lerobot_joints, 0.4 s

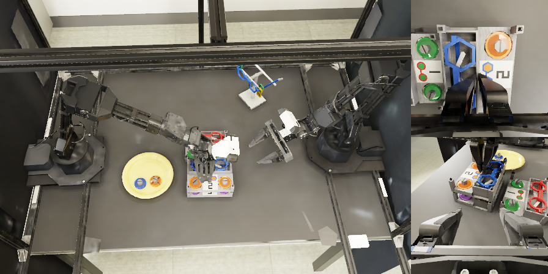R joints -7 -7 78 -31 -53 10, -47 -164 103, -30 90 -32, 95 32 0, 62. L joints -13 21 4 3 51 -13, -96 -7 79, -1 -24 -97, -100 3 1, 3. Camera -628 38 1175, 52 -3 -86, -5 -100 0
{"right_j1.pos": -6.9, "right_j2.pos": -6.9, "right_j3.pos": 78.2, "right_j4.pos": -30.8, "right_j5.pos": -53.0, "right_j6.pos": 10.3, "right_grip.pos": 98, "left_j1.pos": -13.4, "left_j2.pos": 21.1, "left_j3.pos": 4.0, "left_j4.pos": 3.3, "left_j5.pos": 51.3, "left_j6.pos": -12.7, "left_grip.pos": 4}

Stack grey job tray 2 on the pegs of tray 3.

{"right_j1.pos": -6.9, "right_j2.pos": -6.9, "right_j3.pos": 78.2, "right_j4.pos": -30.8, "right_j5.pos": -53.0, "right_j6.pos": 10.3, "right_grip.pos": 100, "left_j1.pos": -13.4, "left_j2.pos": 21.3, "left_j3.pos": 5.2, "left_j4.pos": 3.5, "left_j5.pos": 49.8, "left_j6.pos": -12.8, "left_grip.pos": 0}
